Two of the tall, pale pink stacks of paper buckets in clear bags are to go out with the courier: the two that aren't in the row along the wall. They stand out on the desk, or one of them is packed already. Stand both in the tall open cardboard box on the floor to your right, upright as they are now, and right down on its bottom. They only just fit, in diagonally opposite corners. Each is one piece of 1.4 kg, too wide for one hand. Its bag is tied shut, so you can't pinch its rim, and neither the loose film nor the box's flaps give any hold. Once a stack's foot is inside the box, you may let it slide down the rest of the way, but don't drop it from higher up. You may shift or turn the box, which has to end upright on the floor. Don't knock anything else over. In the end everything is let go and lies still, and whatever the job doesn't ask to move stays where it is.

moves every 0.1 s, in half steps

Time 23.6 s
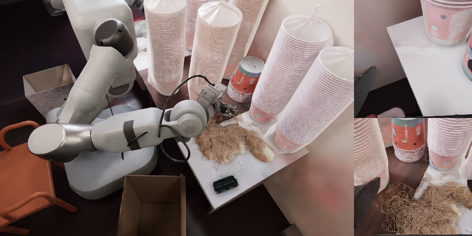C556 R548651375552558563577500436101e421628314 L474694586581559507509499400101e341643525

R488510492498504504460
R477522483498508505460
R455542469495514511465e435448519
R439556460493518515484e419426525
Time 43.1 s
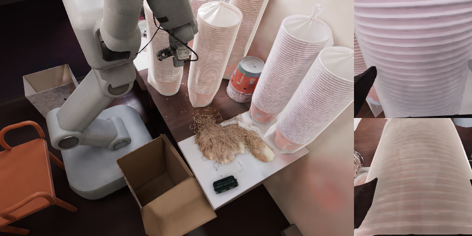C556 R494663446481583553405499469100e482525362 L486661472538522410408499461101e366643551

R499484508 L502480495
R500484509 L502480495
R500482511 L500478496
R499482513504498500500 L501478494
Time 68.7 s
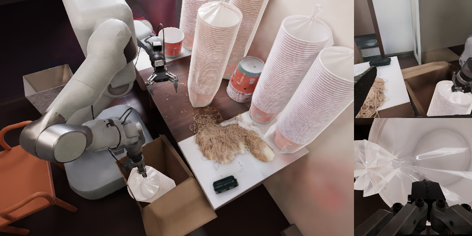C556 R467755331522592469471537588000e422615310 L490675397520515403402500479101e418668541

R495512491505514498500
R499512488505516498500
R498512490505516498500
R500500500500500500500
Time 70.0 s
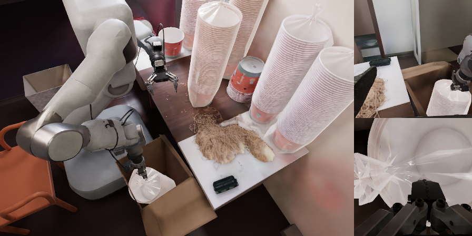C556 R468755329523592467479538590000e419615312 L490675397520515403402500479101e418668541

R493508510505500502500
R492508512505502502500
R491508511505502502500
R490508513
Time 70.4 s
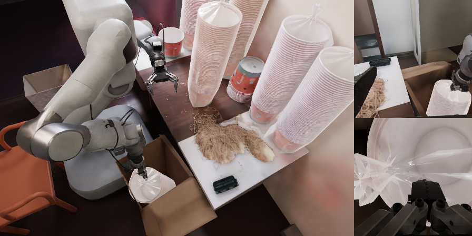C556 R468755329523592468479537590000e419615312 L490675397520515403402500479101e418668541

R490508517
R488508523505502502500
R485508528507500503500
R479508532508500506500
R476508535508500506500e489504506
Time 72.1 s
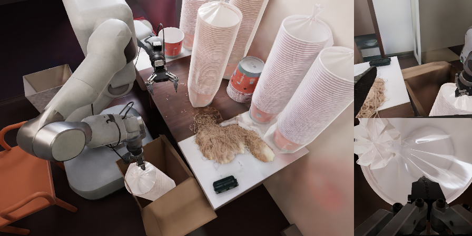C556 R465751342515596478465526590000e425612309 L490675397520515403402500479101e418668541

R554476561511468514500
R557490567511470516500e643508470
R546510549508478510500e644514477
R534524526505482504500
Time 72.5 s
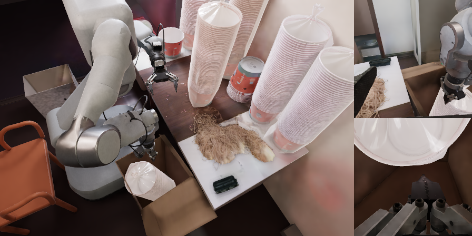C556 R475750352510599487447516583000e447613305 L490675397520515403402500479101e418668541

R501538507500492504500
R503542503e533532504
R495536498e525526503
R492528494499500502500
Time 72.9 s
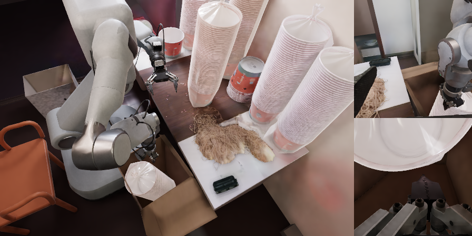C556 R474758353509599487445516582000e452619305 L490675397520515403402500479101e418668541

R488518492
R494512495
R494506495
R495504496
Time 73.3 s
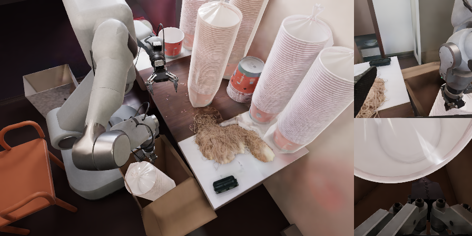C556 R473760352508599487445515582000e452620305 L490675397520515403402500479101e418668541

R495502496
R494502495
R494502495e487500501
R494500495e485500500
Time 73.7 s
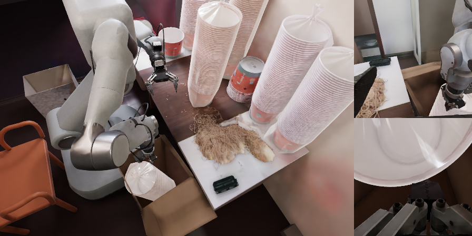C556 R473760351509599487445515582000e451620305 L490675397520515403402500479101e418668541

R494500493
R496500494
R497500497
hold
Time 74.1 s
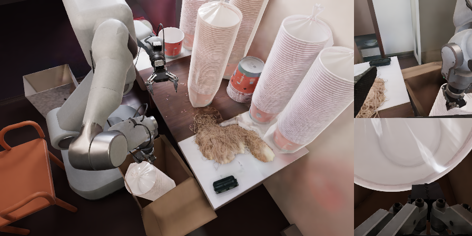C556 R472761351508599487445515582000e450619305 L490675397520515403402500479101e418668541

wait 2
R497498497
R495500496
R493500497499500502500
R491500496
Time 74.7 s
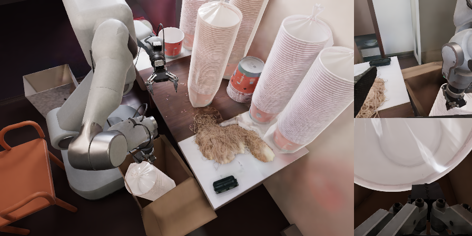C556 R472761351509599487446515583000e450619305 L490675397520515403402500479101e418668541

R494500493
R498500490
R502500486
R506500481
R509498475
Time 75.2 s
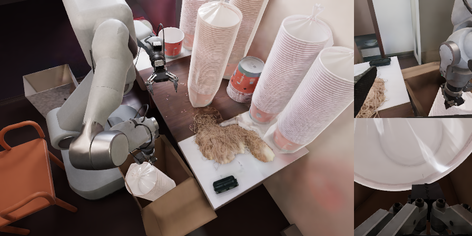C556 R474760349508599488446515583000e451618305 L490675397520515403402500479101e418668541

R510498474
R510498472
R511500470
R512500468
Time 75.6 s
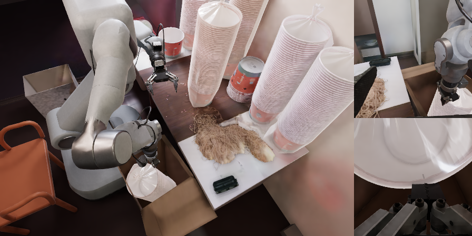C556 R477760346509599488446515583000e454615304 L490675397520515403402500479101e418668541

R511500466
R509500465e540478498
R507500464e544478500
R507500464
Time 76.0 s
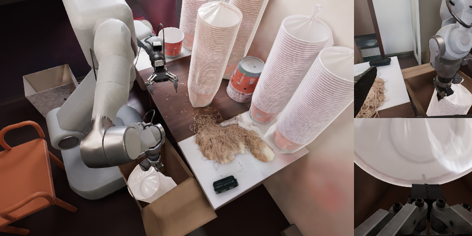C556 R481760341509599488446515583000e460611304 L490675397520515403402500479101e418668541

R506500463
R506502461
R505502460e531482503
R502502461e534482502
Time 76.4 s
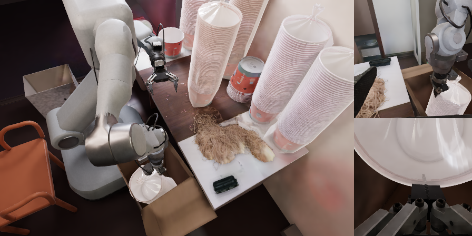C556 R485760336510599488446515583000e464607304 L490675397520515403402500479101e418668541

R497502462496500505500
R497502463496500505500
R494502464
R493502466
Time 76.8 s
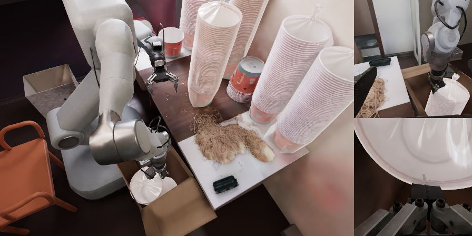C556 R487760331509599488445515582000e467605305 L490675397520515403402500479101e418668541

R493502466
R492502468
R492502470
R489502475e513492501
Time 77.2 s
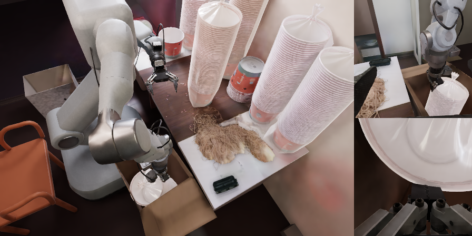C556 R489760328509599488445515582000e467604305 L490675397520515403402500479101e418668541

R489502475e513492501
R487502479
R485502480
R484502486
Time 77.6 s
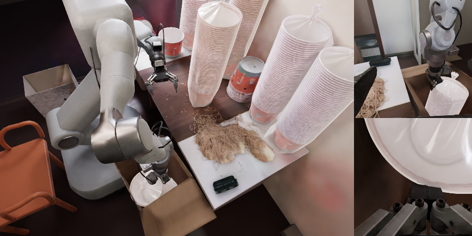C556 R490760326509599487445516582000e468603305 L490675397520515403402500479101e418668541

R485500489
R484500491
R484502491
R482502492
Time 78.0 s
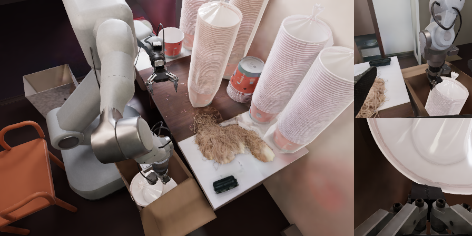C556 R490760326509599487445516582000e468603305 L490675397520515403402500479101e418668541

R484502493
R485502493
R485502493
R485500493
R487500494
R487500494
R487502494
R488502497
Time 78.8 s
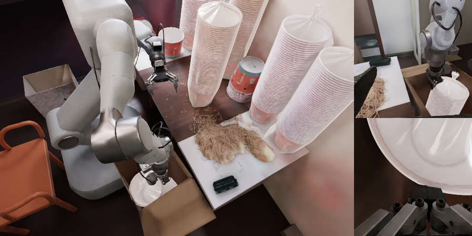C556 R489760325509599487445516582000e468603305 L490675397520515403402500479101e418668541

R488500497
R491500496
R491500496
R492500499
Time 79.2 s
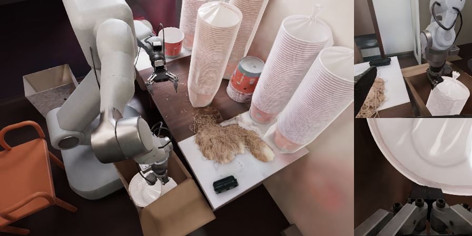C556 R488760325508599487445516582000e468603305 L490675397520515403402500479101e418668541

R495500498
R495500498
R494500499
R496500500
R496500498
R496500498
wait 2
R499500502
R503500503
R506500505
R509500509
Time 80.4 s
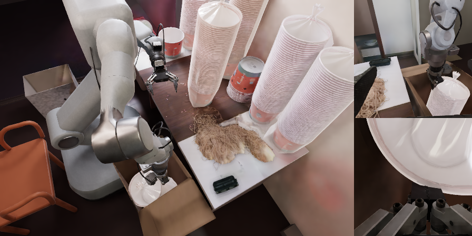C556 R488760325508599486445516582000e469603305 L490675397520515403402500479101e418668541

R511500509
R511500509
R511500509
R509500509
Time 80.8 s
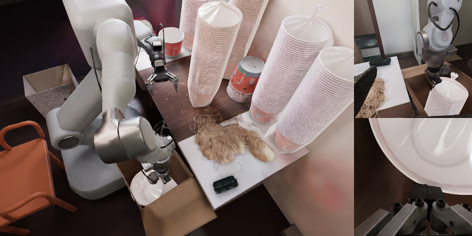C556 R490760326508599486445516582000e470604305 L490675397520515403402500479101e418668541

R507500508
R510498507
R514496508
R517494512
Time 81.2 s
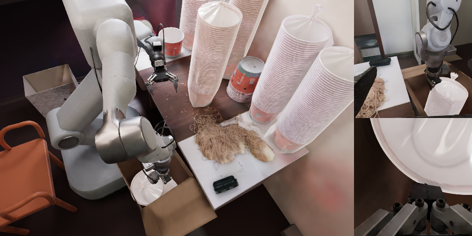C556 R490760326506599486445515582000e470604305 L490675397520515403402500479101e418668541

R517496512e514496502
R517498512e514496502
R517498510
R517498510
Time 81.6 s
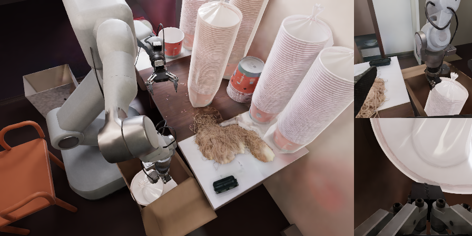C556 R490760326506599485445515582000e472603305 L490675397520515403402500479101e418668541

R517498510
R517498510
R516498507
R511500505
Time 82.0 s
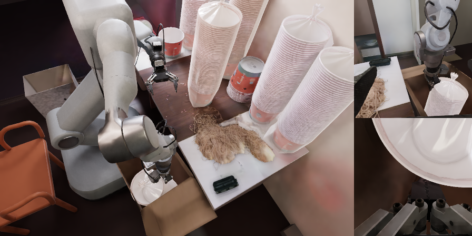C556 R491759327507599486445515582000e472603306 L490675397520515403402500479101e418668541

R505500502
hold
hold
hold
R501484503497502497500
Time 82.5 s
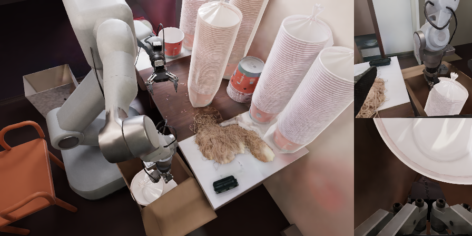C556 R492759327508599486445516582000e471603305 L490675397520515403402500479101e418668541

R502468505494504493500
R490448513492508490500
R480436515487510485500e460476495
R453454512486512483500e489488500
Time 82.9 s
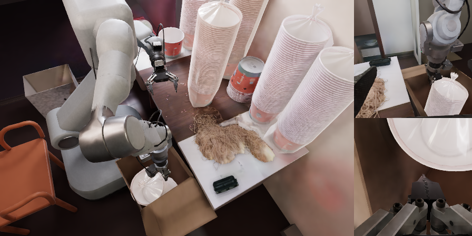C556 R491749328517596476453529583000e463601304 L490675397520515403402500479101e418668541

R433476507484512482500
R413500494484512486500
R420514493488510488500
R436524487491508491500e437548498
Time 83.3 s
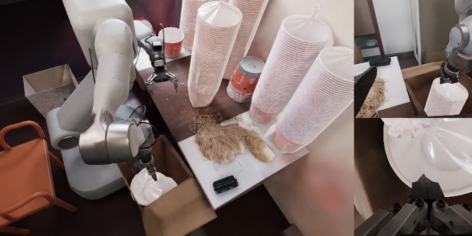C556 R480748327525590466462542583000e461606304 L490675397520515403402500479101e418668541

R447530485494506495500
R470524489495502496500
R480518491e430520506
R492512494e427514507
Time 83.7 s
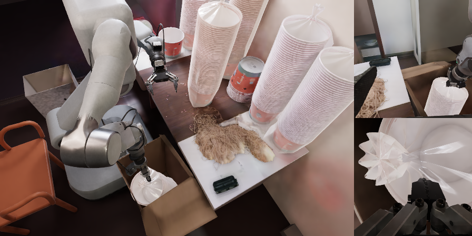C556 R472752325528589463465545582000e447612304 L490675397520515403402500479101e418668541

R495510491
R501506494
R499506497e457510507
R496506498e448510509
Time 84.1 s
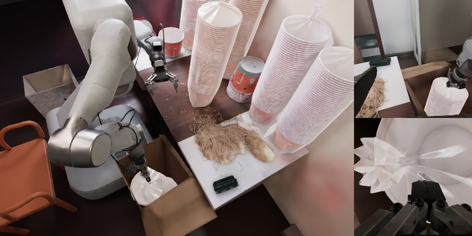C556 R472754325528589463465545582000e440614305 L490675397520515403402500479101e418668541

R498506495
R499506497499502502500
R497506503501502503500e470506508
R497506503e463504510
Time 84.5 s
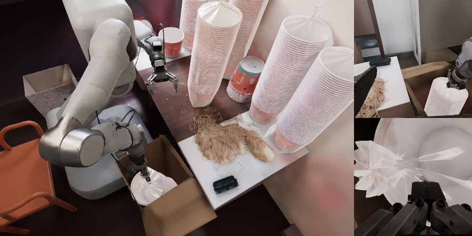C556 R472754325527589462466545582000e434615307 L490675397520515403402500479101e418668541

R495506502
R493504501
R495504502
R493504501
R493504501
R493504501
R493504501
R493504501
R493504501
R493504501
R493504501
R493504501
R493504501
R493504501
R497504503
R498504505
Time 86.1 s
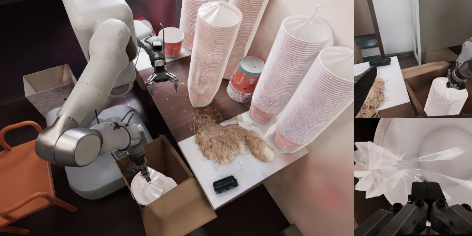C556 R472755325527588462466546582000e432616307 L490675397520515403402500479101e418668541

R501504507503498503500
R504504511e484508506
R509504515501498503500e481514507
R510504517500500504500
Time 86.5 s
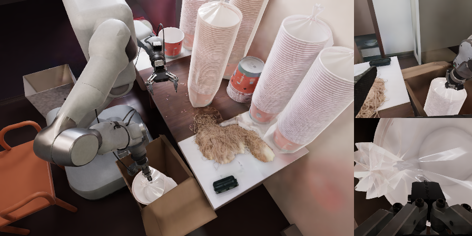C556 R474754326527589462464545582000e430617308 L490675397520515403402500479101e418668541

R517504521500498504500
R517504521503496503500
R519506522503496503500
R514506522499496506500
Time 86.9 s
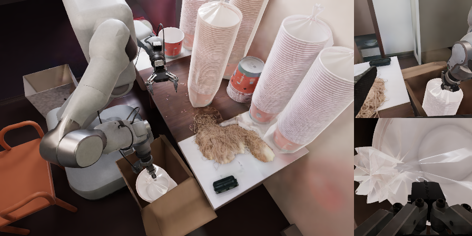C556 R479754329527589462461546580000e433620308 L490675397520515403402500479101e418668541

R517508521500496504500
R516508523502496505500e532516497
R513510519501496507500e539516496
R513510521501496507500
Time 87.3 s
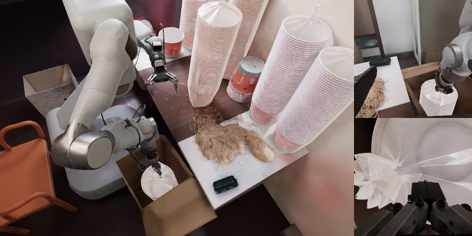C556 R486754333527589463458546578000e438624308 L490675397520515403402500479101e418668541

R509510519501498507500
R505512518501498507500
R506512516499496506500e536514498
R503514512499496508500e543512497
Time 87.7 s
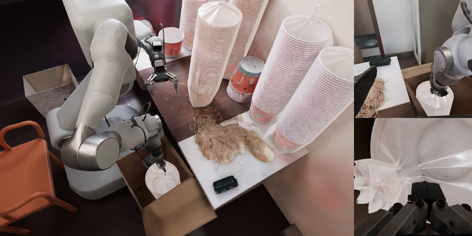C556 R491755336527589463455546577000e442627308 L490675397520515403402500479101e418668541

R502514510499498506500
R499514508499498506500
R495514506499498508500
R493512506500500509500e524508500
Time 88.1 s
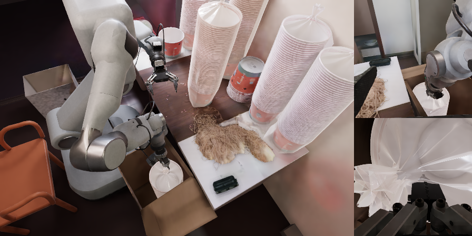C556 R495755339527589463453546576000e446630308 L490675397520515403402500479101e418668541

R494512504501500507500e525504498
R495512502
R494512499
R492510499498500505500
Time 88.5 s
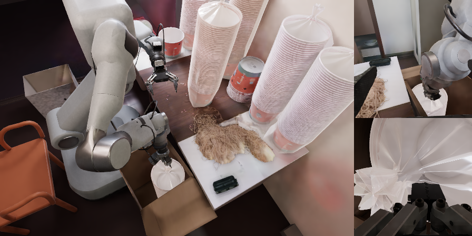C556 R496755340526589463452545575000e449631308 L490675397520515403402500479101e418668541

R495510498
R498510499499500502500e515502500
R498508499e516498498
R496508500
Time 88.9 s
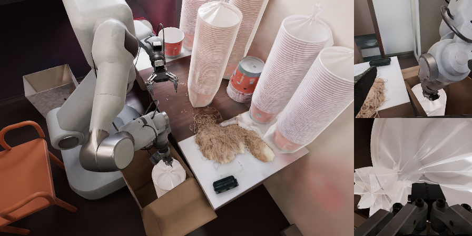C556 R498755340527589462451546574000e451631308 L490675397520515403402500479101e418668541

R496508500
R496506498501500503500
R496506498
R496504498499500502500
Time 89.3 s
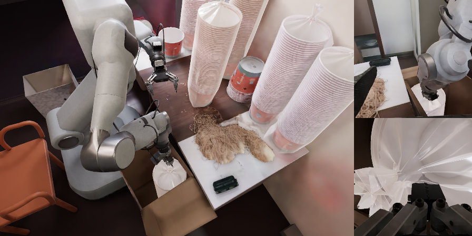C556 R499755340527589462451546574000e452631308 L490675397520515403402500479101e418668541

R499502497
R501502498500500500500
R499494497
R498484499
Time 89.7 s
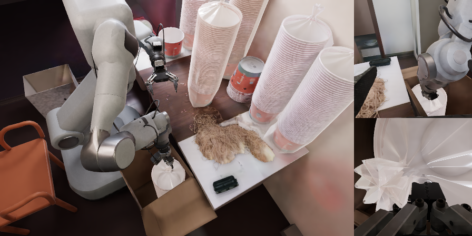C556 R499754340527589462451546574000e453629308 L490675397520515403402500479101e418668541

R495460502505498504500
R494440504509496509500
R495426502514490513500e617348483
R493422501519486517500e577336489
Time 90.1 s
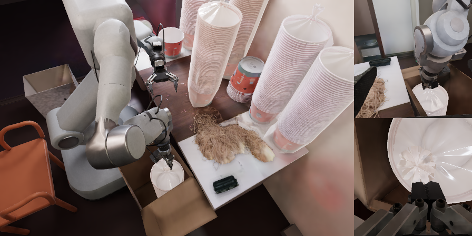C556 R498745340523592468448539576000e462614305 L490675397520515403402500479101e418668541

R495434502514484517500
R488444492511488516500e461414498
R501468492506496507500e488448501
R501490494
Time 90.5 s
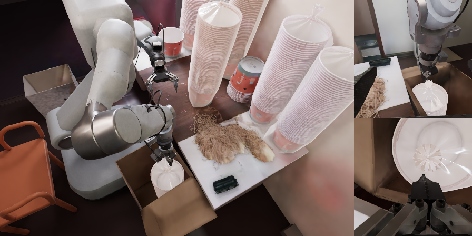C556 R497735341516596479438527574000e461596304 L490675397520515403402500479101e418668541

hold
hold
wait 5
R506488507500498500540 L501498512
R513476515500498500540 L505496524
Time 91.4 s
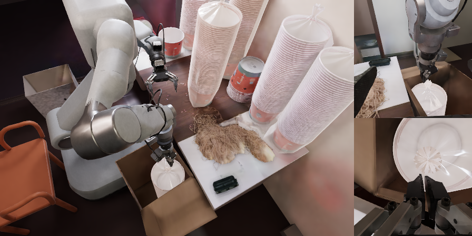C556 R497733341515596478438527574017e461595304 L490675398520515403402499480101e417668542

R524462530503498499540e518480504 L511494540502496501500
R531454538503494499540e528472506 L513492550
R537448545504488500540 L510492555500496500500
R536446547504486500540 L512492560500494500500
